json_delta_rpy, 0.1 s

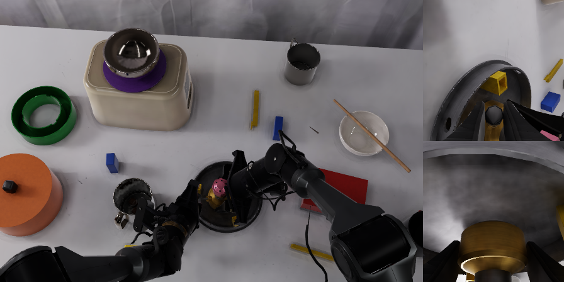R 328 5 29, -5 53 -85, -100 -7 2, 56. L 303 66 58, 71 -19 -67, 64 -22 74, 15. Camera 5 6 981, 43 3 -90, 7 -100 0

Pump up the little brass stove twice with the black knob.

{"right": {"position": {"x": -0.7, "y": 0.3, "z": 0.1}, "grip": 0.16}, "left": {"position": {"x": -0.5, "y": 0.3, "z": 0.4}, "grip": 0.00}}
